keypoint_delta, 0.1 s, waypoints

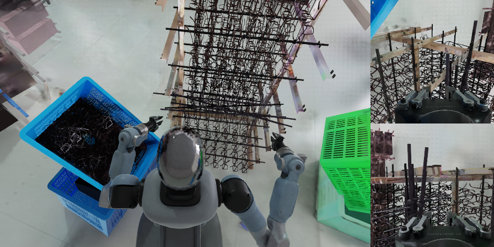R 539 964 588, 11 50 86, -7 86 -50, 28. L -122 959 690, 45 50 74, 8 -85 53, 27. Camera 1676, 2 82 57, 100 -2 0

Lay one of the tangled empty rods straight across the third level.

R501498502500504497500497502 L500500503500500499500500499
